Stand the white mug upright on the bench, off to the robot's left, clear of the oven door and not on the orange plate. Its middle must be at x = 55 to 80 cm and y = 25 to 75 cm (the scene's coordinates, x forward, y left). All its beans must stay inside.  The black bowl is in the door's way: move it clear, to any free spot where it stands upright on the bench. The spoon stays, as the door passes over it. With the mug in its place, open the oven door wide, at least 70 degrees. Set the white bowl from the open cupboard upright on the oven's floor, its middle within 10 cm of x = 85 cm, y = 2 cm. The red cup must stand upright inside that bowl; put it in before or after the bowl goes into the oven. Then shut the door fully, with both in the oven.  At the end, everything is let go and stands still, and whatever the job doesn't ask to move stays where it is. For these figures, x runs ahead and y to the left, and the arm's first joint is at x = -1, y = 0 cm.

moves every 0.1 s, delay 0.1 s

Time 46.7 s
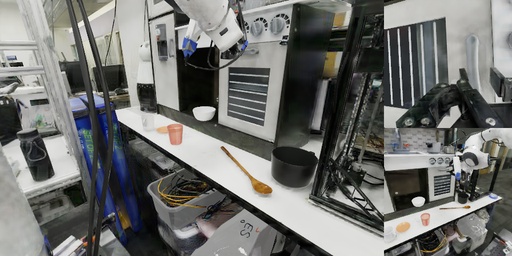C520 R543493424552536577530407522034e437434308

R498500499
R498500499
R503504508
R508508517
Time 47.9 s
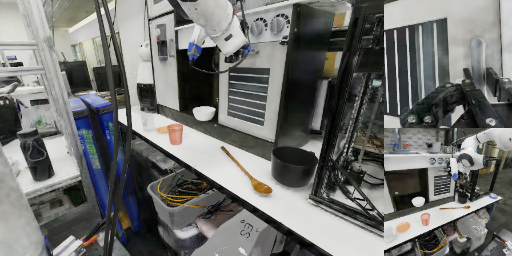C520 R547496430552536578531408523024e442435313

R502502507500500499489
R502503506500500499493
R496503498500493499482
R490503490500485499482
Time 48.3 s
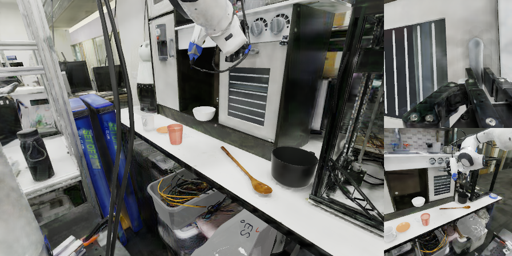C520 R547495430552536578530407523018e442435313

R481503477500474500483
R473503464501466501490
R470503453500464502490
R469503445499464502490
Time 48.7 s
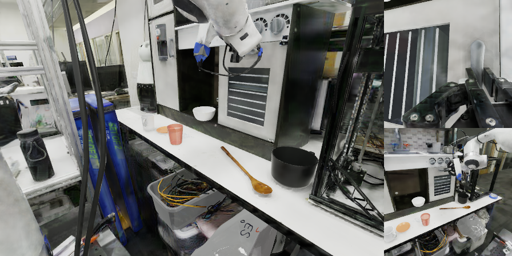C520 R545495429533535588521407529018e441434309

R473503443499467502490
R479503444498470502490
R485503450498476503490
R490503456498480503490
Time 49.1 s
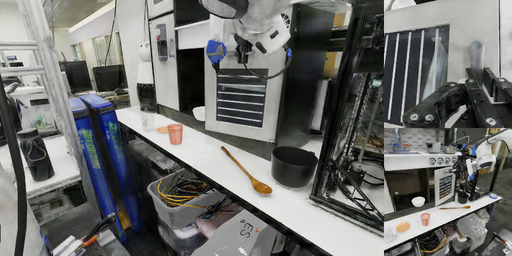C520 R539495417502534594510406534017e440434303

R494503468498486502490
R497503478498490502490
R498502486498494502523
R498502489498496503523
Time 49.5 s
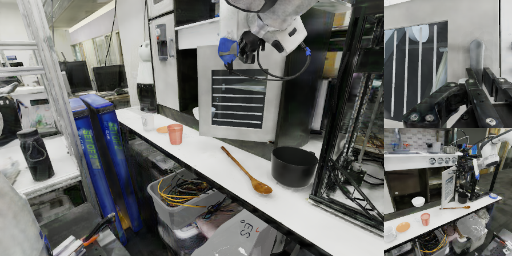C520 R538495410489534593505406535017e442434302

R498502490498497503523
R496503491498497503514
R493504492498496503500
R493504492498496503500
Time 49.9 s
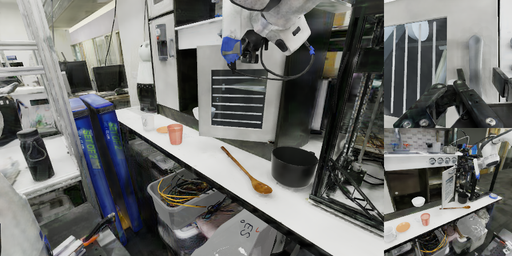C520 R539495409489534593505406535040e442434302

R494503493498497503500
R497502495498499503500
R498500498
hold
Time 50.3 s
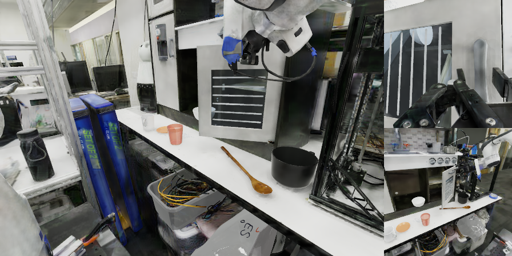C520 R538496407486536592506407537040e443434302

R498499501
hold
R500494489500500499500
R502488477499499498500
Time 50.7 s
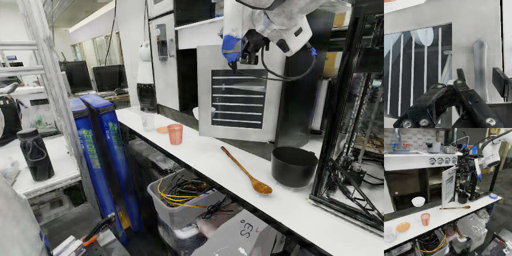C520 R538496407486536592507407537040e443434301

R500475473495496494500
R497464474491494489500
R490455492485490482500
R485451510481487477500
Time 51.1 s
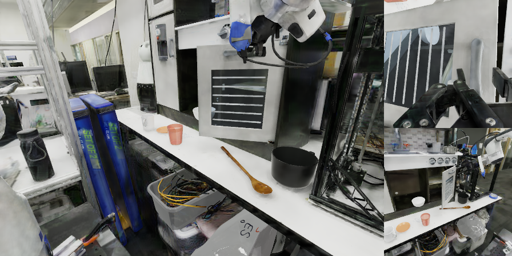C520 R538491400484543589499410544040e441434300

R485456531476483472500
R488463546473481469500
R496479560473480468500
R506492570474480468500
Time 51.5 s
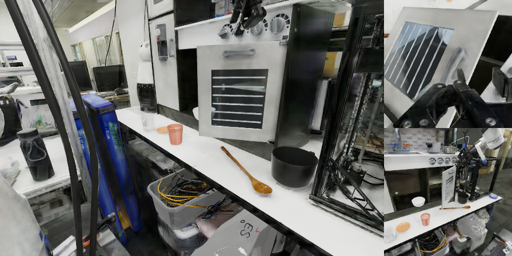C520 R533478405485569571467429562040e438433300

R514506569478483473500
R518514566482485477500
R518525553488489483500
R516532541492491486500
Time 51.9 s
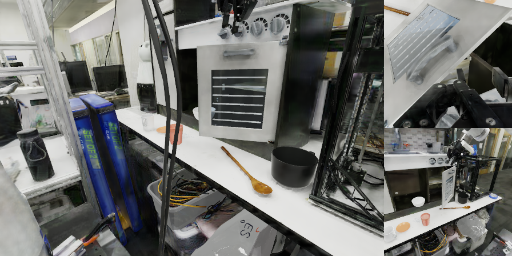C520 R533480421495588548440459569040e445435310

R510535521497495492500
R503534506500498495500
R496521487502499496500
R489510472502499495500
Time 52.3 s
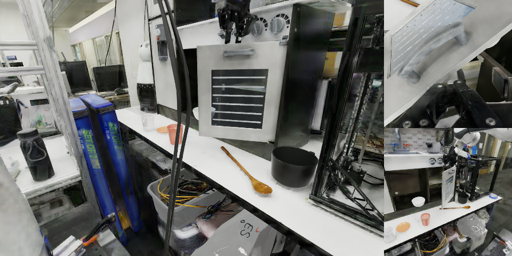C520 R537490426499591542436467570040e449437316

R484502453501499494500
R480497438500500493500
R483497432499500492500
R485499432499500492500
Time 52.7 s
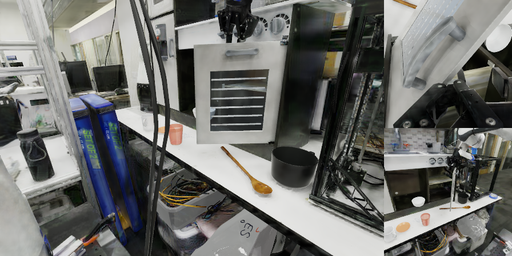C520 R536492415503592540437470572040e444435310

R490502442500500493500
R494505452500499494500
R497506468501498494500
R498506481501497495500
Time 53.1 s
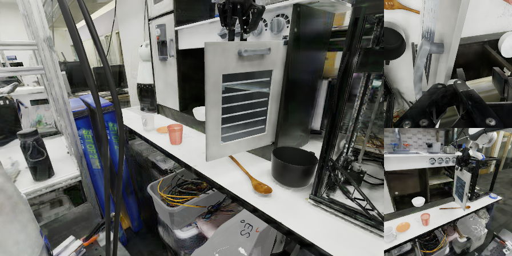C520 R534491398507593537439474575040e435433300

R497504492502497495500
R496503498502496496500
R496502501502496496500
R497501501502496496500
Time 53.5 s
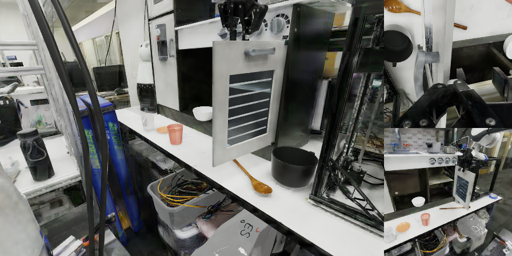C520 R535492394508593536439475576040e433433298

R497501501502496496500
R497501502502496496500
R496501501502497497500
R495500502502498498500
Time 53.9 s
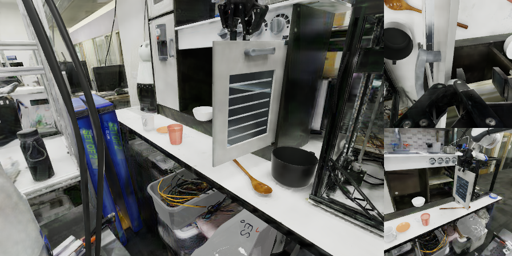C520 R535492394509592537438476574040e432433298

R496500502
R496499503
R498499503
R499500504
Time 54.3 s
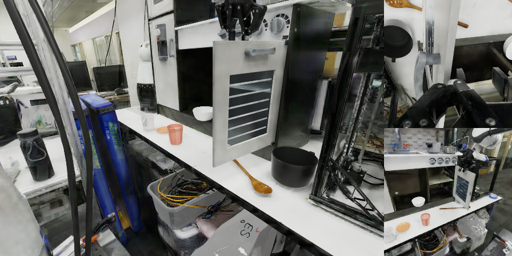C520 R534492394511592538436477573040e431433297

R500500503
R500500503
R501500502
R501500502
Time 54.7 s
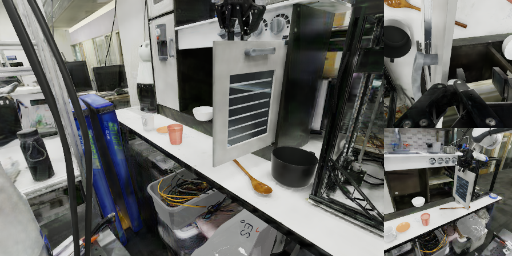C520 R533492394510592538436476573040e431433297

R502500501
R502500501
R502500501
R494501513500497498500
R487501525501494496500
R470505553502488490500
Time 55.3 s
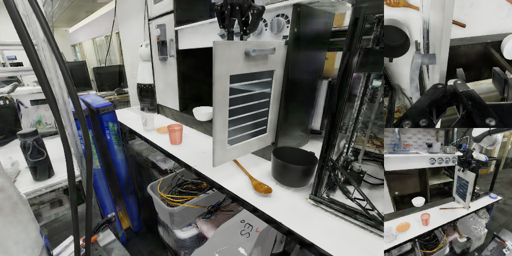C520 R533492396510591539435476572040e431433297

R457510576504483486500
R452524587504479484500
R453536588504478483500
R463550578503479483500
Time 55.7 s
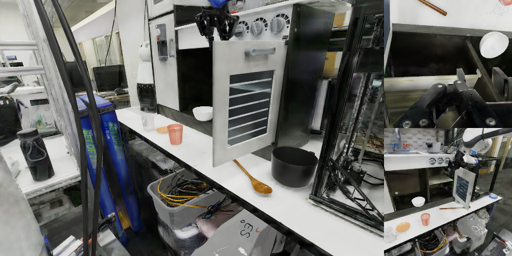C520 R520494419515588546421482559040e431433300

R472558569503480483500
R477564562502480482500
R479567558502480482500
R479569556502480482500
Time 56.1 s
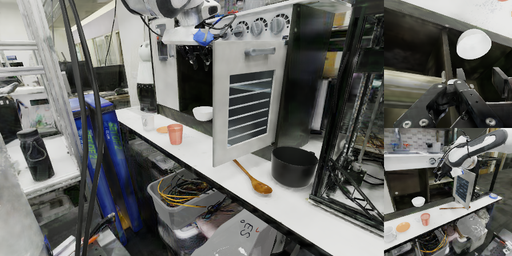C520 R510511441518582554409494541040e436434310

R479570555503480483500
R480572555503480483500
R480573555503480483500
R484569554503481484500
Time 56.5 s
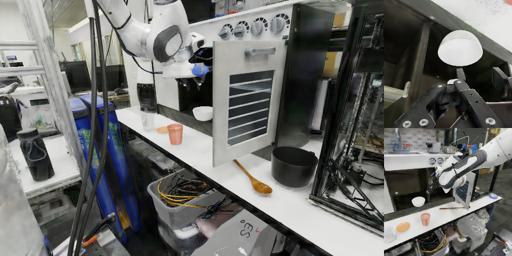C520 R502532456521577560403508523040e444439325

R488564555503482486500
R497550551503485488500
R504538548503487490500
R507522538503491493500
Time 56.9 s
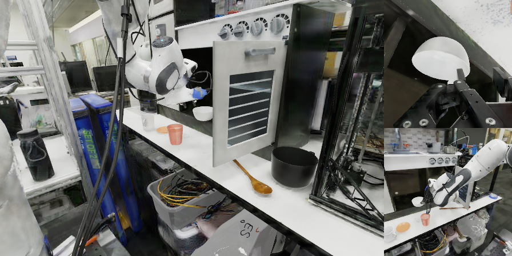C520 R498552468521573565402521507040e452449339

R508510529502493495500
R505501520502495497500
R503496514501497498500
R502495510501497499500
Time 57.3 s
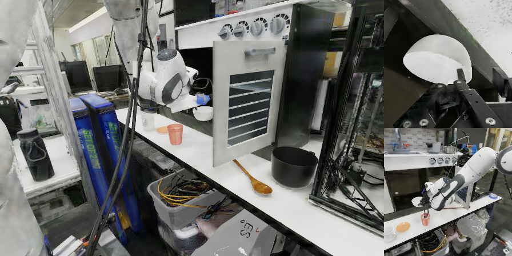C520 R499558474520571567403525503040e456455346

R501496508
R501497507
R501498506
R502499505
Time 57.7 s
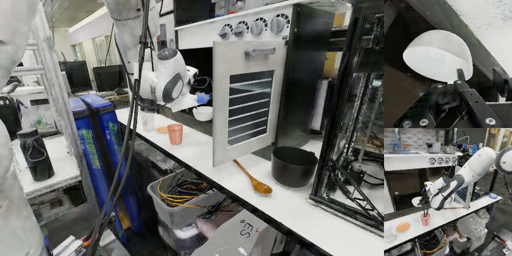C520 R499557476520571568403526502040e456456346

R501500504
R500501502
hold
hold
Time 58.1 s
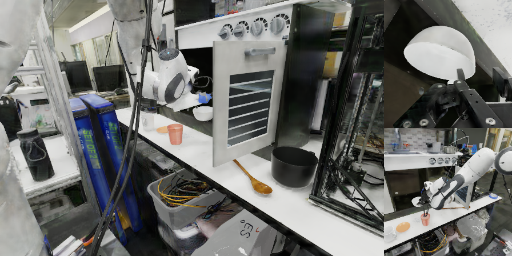C520 R500556477520570568404526501040e458456346

hold
hold
hold
hold
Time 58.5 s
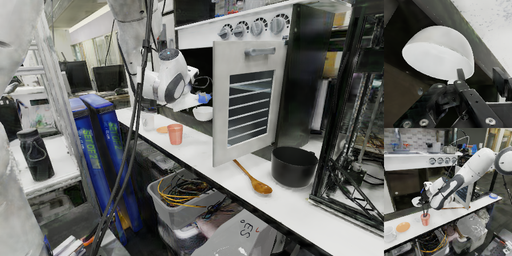C520 R500557477519570568403526500040e458456346

hold
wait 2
R503507509
R505516519
R507522526
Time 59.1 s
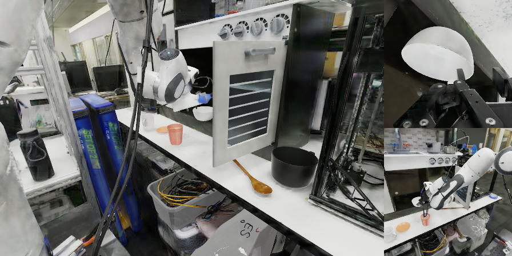C520 R500557477519571568403526500040e458457347

R507526530
R506523525
R504517519
R503510513
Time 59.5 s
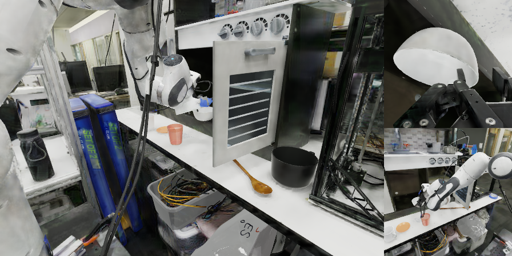C520 R501563483518571568403524500040e460462351

R502504509
R502502506501501498460
R501501504501501498460
R500502504500501498463
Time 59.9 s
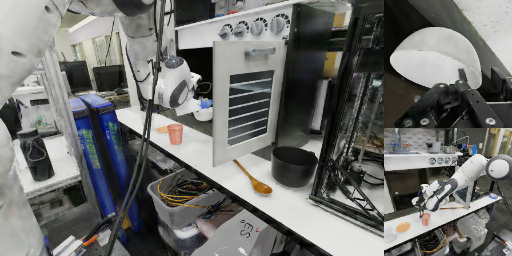C520 R502564485518571568403525500032e460464353

R499502503501501499473
R499502503501501500483
R500501502501501500493
R502500500
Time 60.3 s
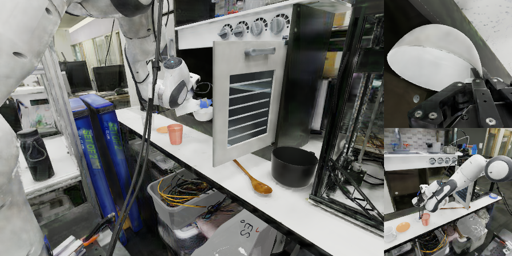C520 R502564485519571568403526500005e459465354

hold
hold
hold
hold
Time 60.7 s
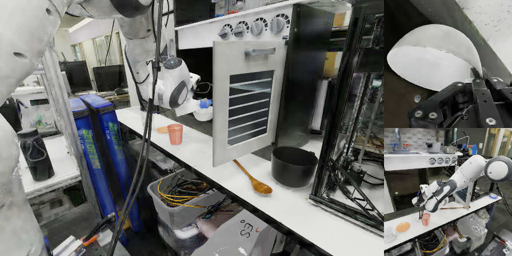C520 R502564486520571568404526501005e459465354

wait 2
R498491498
R496481496
R495478495
R494475495
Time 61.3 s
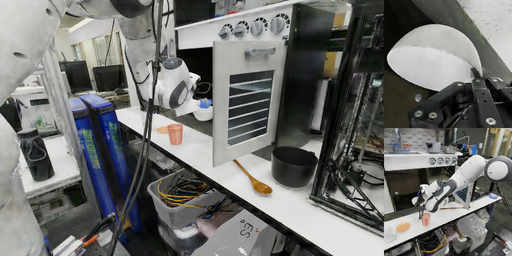C520 R502564486520570568404526501005e459465354

R494479494
R494486492
R494492490
R495495489497500501496
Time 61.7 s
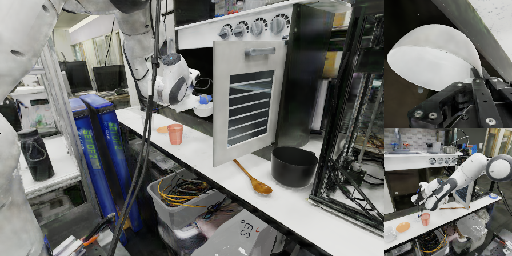C520 R502559487521569570404527502005e458463353

R495496489497500501496
R495495490497500501496
R495495491
R496495493
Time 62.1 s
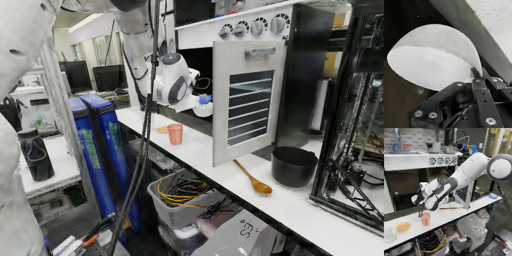C520 R502559486521569569404527502005e457462353

R497497495
R499499497
hold
R501503501
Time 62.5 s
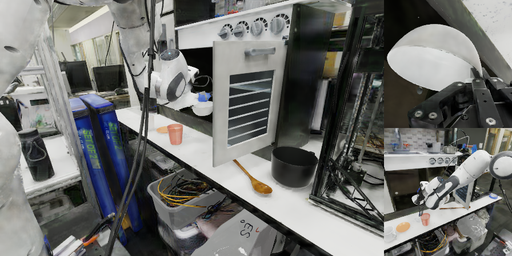C520 R500557484520571568403526501005e456460351

R501502503
R501501503
R501501504
R501501504
R501501504
R501501504
R501501504
R493501494501501500496
R486500484501503500496
R479499456501507500496
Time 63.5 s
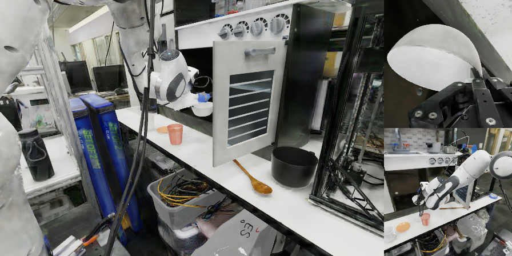C520 R500558483520571567403526502005e455459351

R474496429501511499496
R488492413500513499496
R504488406500513499496
R532487408500513499496
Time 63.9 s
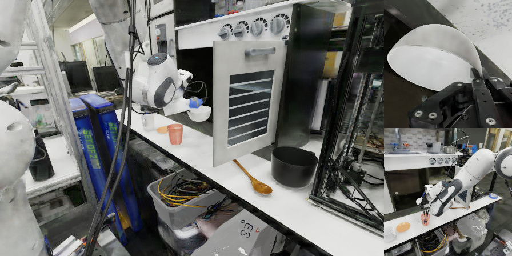C520 R496560470527571565404526511005e448454348

R555488411500513499496
R567492430500513499496
R571494449501512499496
R567497478501510499496
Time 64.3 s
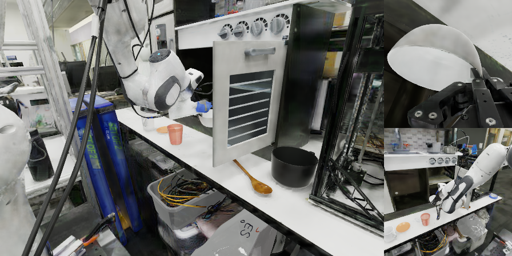C520 R512558448536571560407526525004e449448339

R564500500501508499496
R562503521501507499496
R563507534501507500496
R562510539501507500496
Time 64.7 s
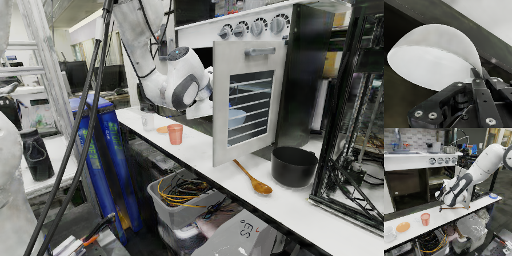C520 R531557444543571556410526535004e454450340

R560512539501506500496
R550511534500505499496
R541510529500504499496
R529508522500503499496
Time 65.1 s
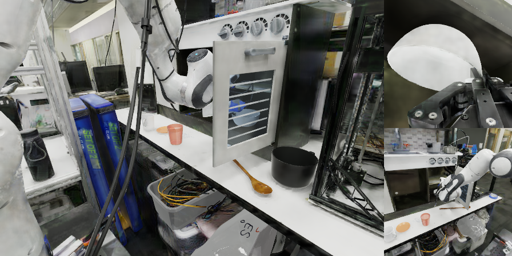C520 R547559452546571553413526541004e459458347

R521507518
R514508513
R510509509
R508510506
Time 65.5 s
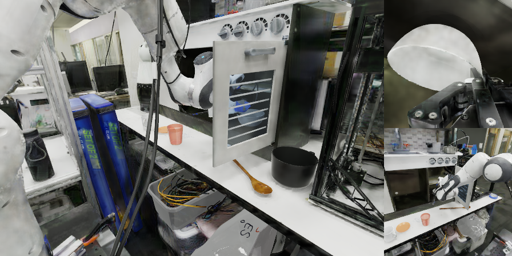C520 R553561457548571552414526543004e461463351

R506511504
R506510503
R506508502
R505505502
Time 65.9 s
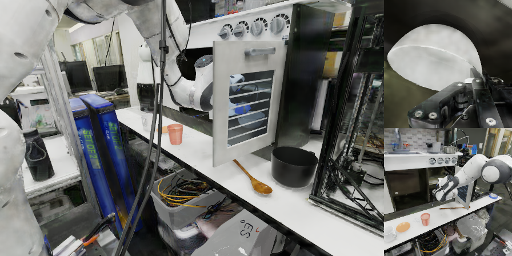C520 R553563457548571552414527543004e462465353

R505503501
R505502501
R505501501
R505502501
R504502500
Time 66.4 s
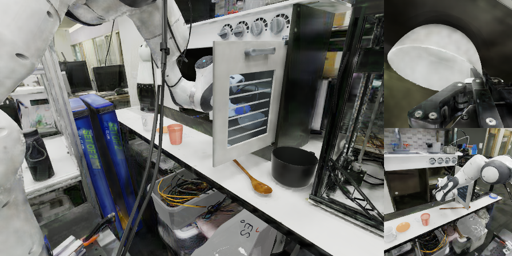C520 R554564458548571552414527543004e462466353

R504502500
R502501500
hold
R498501501
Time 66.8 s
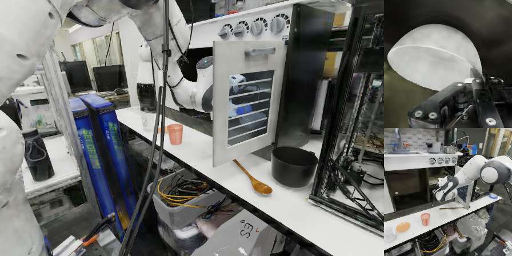C520 R555564458548571552414527543004e463466353

R498501501
R498501501
R498501500
R498501500
R498501500
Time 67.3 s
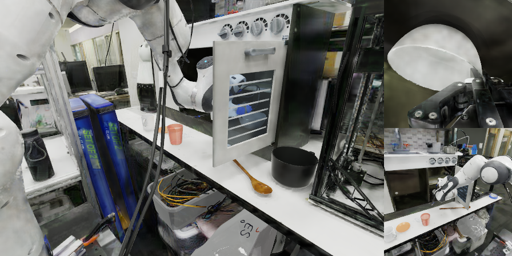C520 R555564458548571552414526544004e463467353

R498501499
R499501499
R499501499
R499501499
R499501499500500500522
R499501499500501500522
R500501499500501500520
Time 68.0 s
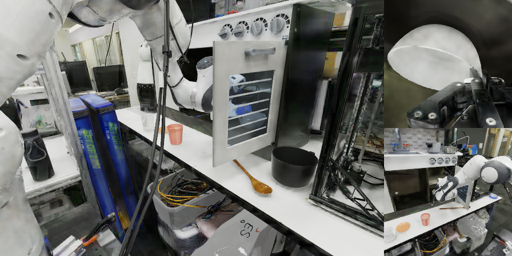C520 R555564458548571552414526543011e463467353

R500499499500501500511
R501497499
R501496499
R501496499
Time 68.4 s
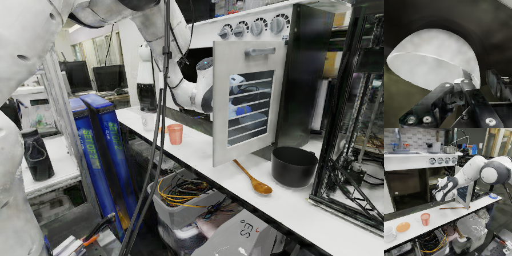C520 R555565458547571552414526543027e463467353

R500496500
R500496500
R500496500
R500497500
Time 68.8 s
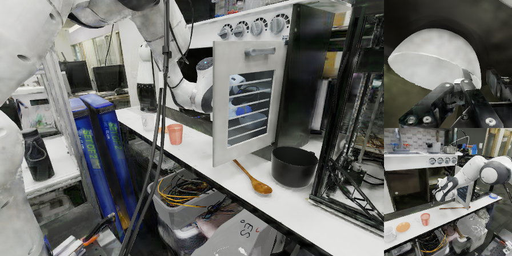C520 R555565458548571552414526543027e463467354

R500498500
R493490492
R486482485
R470467473496496501500
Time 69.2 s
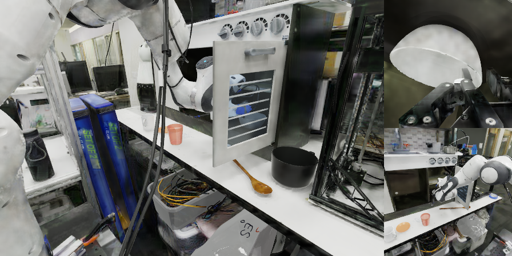C520 R555563458548570552414527544027e462465353

R454455462492492502500
R444460463483483502500
R438468465474475503500
R435479469467469502500
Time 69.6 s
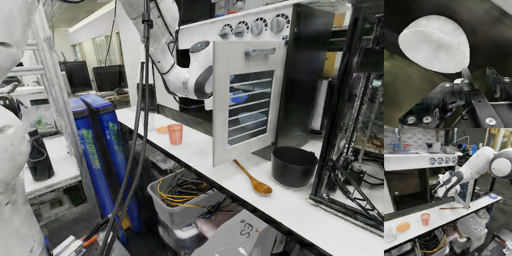C520 R545553453544574551411529535027e456455346

R436485472464466500500
R436492476463465496500
R437496480464465493500
R440501483465466489500
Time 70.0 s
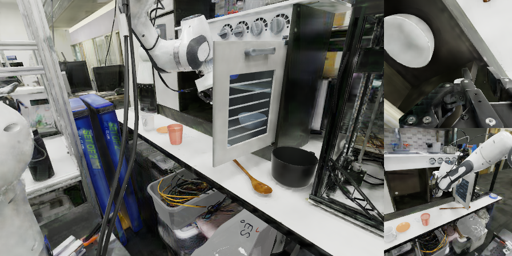C520 R526547448529589534406533494027e449446336

R444503486467467486500
R447507490468468482505
R450510492470468479505
R451514495472469475515
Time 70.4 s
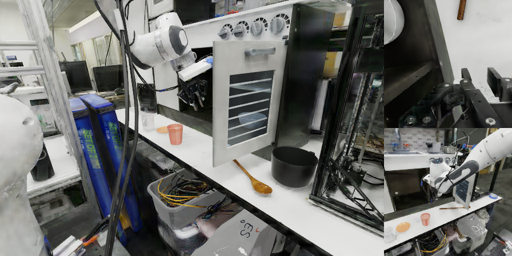C520 R506549444532594514419535454030e442443334

R452517496474469472512
R452524498478471469519
R452530500480472467510
R452533502483473466519
